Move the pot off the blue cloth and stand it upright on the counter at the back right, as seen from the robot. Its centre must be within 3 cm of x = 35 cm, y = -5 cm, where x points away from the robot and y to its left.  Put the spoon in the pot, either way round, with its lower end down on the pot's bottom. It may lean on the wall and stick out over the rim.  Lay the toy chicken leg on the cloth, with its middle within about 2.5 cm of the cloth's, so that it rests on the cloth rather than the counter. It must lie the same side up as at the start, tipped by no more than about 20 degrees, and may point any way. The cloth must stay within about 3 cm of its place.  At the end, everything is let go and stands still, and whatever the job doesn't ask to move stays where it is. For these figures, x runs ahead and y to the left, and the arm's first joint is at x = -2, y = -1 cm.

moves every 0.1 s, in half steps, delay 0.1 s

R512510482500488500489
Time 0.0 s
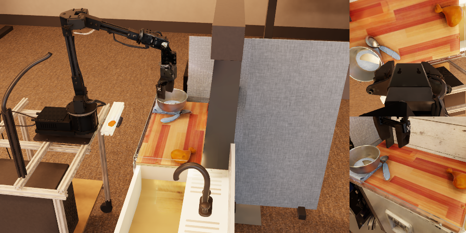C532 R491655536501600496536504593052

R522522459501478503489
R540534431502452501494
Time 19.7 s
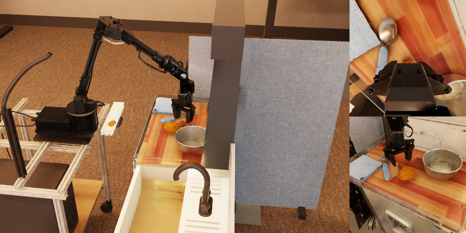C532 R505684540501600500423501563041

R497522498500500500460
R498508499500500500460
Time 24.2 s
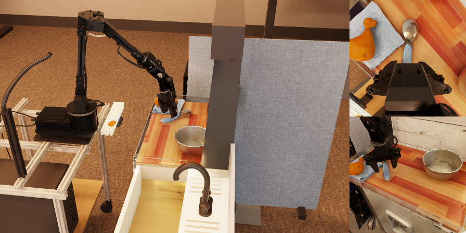C532 R494681548517598513436501577041

R496502499
R494502501
hold
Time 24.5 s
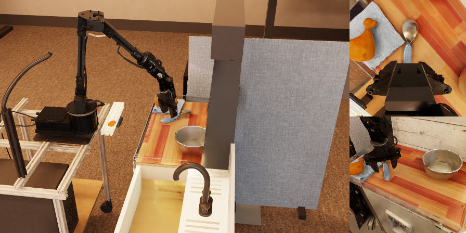C532 R494681548517598513436501577041

hold
hold
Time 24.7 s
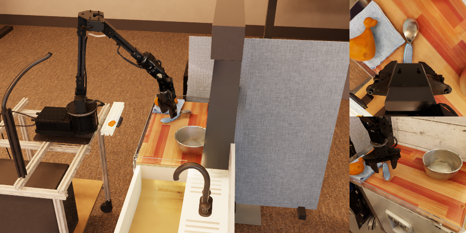C532 R493681548517598513437501577041

hold
R501516498
R502534497
R497538498
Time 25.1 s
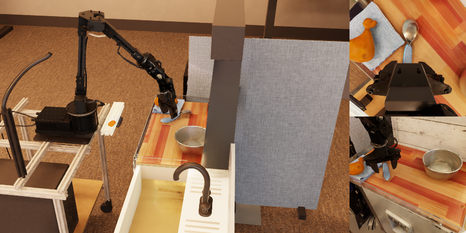C532 R494682548519597513436502577041

R497534498
R498518499499502502460
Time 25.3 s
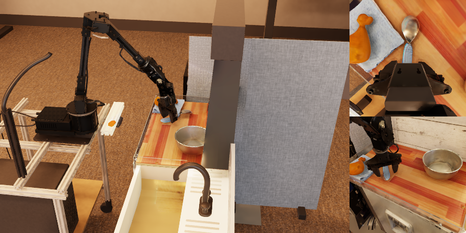C532 R494686548518597513436501577041

R496508499499502502460
R498506499499500502473
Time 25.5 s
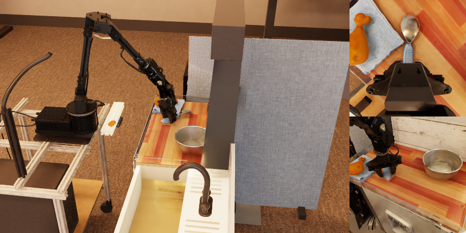C532 R494687548519597514437501577022

R497506498499498502478
R497504498499498502478
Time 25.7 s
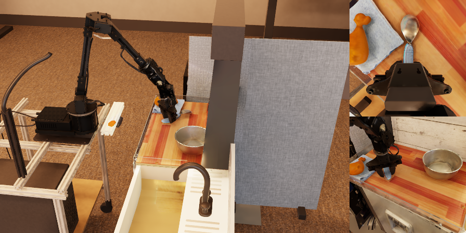C532 R494687548519597513436502577022

R496506499498500503478
R496504499
R498504499
R498504499
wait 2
R499482497
R499460494
R506424483498504503490
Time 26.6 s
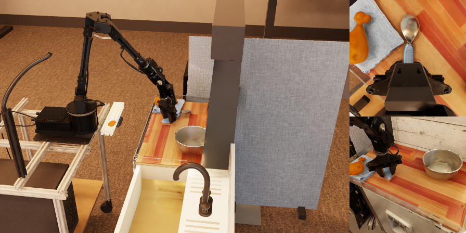C532 R493687548517598512435501576022

R514396471496506507490
R530388443491510506490
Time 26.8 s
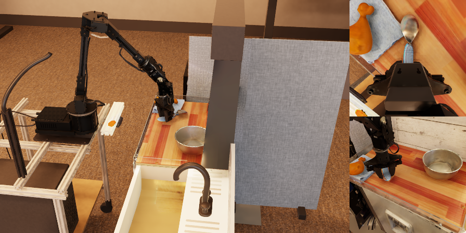C532 R491682546509599510436498576022

R532402418487514513490
R531438394482518520490
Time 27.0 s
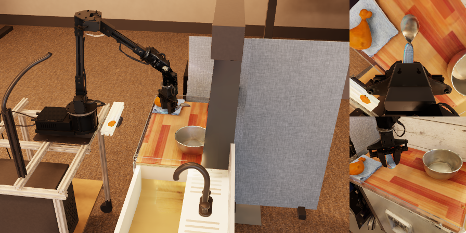C532 R493672540503600506437497578022

R531464382480520523490
R530482377482518524490
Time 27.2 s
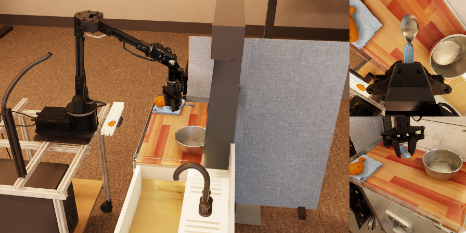C532 R497666529498600499442500581022

R525494380485516523490
R521494402489512517490
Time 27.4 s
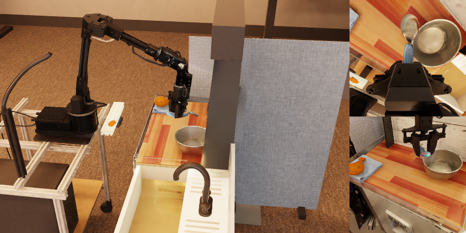C532 R500665514485598491448500585022

R517492418492510509490
R509490456495506504490
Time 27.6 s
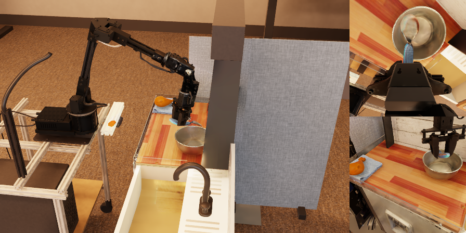C532 R501665506481597489450500587022

R505490484
R504488498
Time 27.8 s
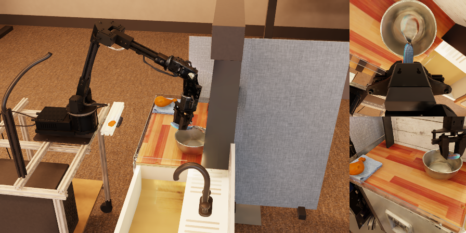C532 R502666504479597488452500588022

R504486501
R504486501
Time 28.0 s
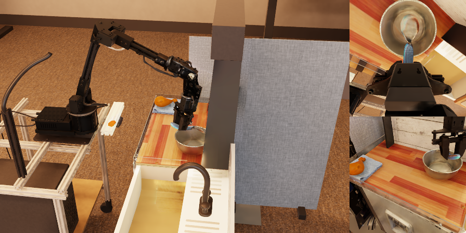C532 R502665504479597488452500588022

R504490501
R500494500
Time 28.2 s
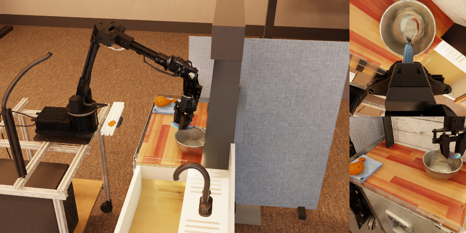C532 R502665504479597488452500588022

hold
hold
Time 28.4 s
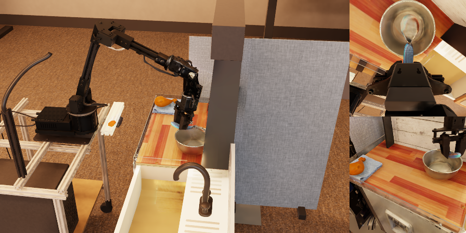C532 R502665504479597488452500588022

R502522501
R504542501
R502554501
R499562502
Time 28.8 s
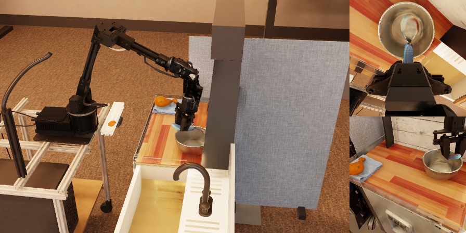C532 R503668503480597488451501587022

R496550502
R497534501
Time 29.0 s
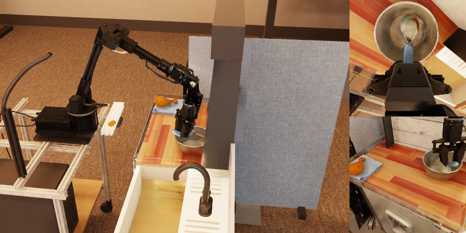C532 R503673503480597488451500587022

R498518499500502500514
R499510502500500500511
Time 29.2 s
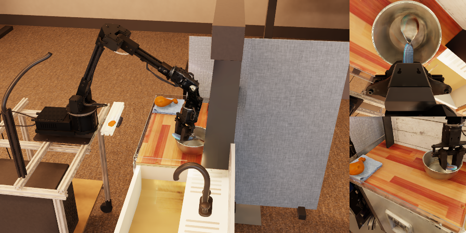C532 R503675503479597488451500587023

R497508501500500500508
R497508501
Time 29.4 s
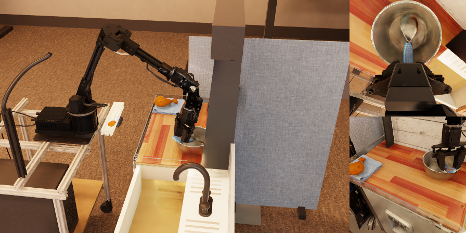C532 R503675503479597488451500587032

R497506501
R500506500
